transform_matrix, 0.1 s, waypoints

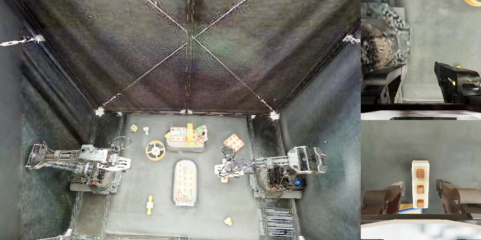R 16 -225 59, -1 1 -100, 1 100 1, 52. L -2 334 200, -1 -1 -100, -1 -100 1, 44. Camera -219 19 1228, 44 2 -90, 3 -100 0
right matrix: -1.000 0.011 -0.009 0.016 0.010 1.000 0.007 -0.225 0.009 0.007 -1.000 0.059; gripper: 0.052
left matrix: 1.000 -0.005 -0.008 -0.002 -0.005 -1.000 -0.005 0.334 -0.008 0.005 -1.000 0.200; gripper: 0.044

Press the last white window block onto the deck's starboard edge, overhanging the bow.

right matrix: -1.000 -0.001 -0.005 0.016 -0.001 1.000 0.005 -0.225 0.005 0.005 -1.000 0.045; gripper: 0.053
left matrix: 1.000 -0.005 -0.009 -0.001 -0.005 -1.000 -0.008 0.333 -0.009 0.008 -1.000 0.200; gripper: 0.045
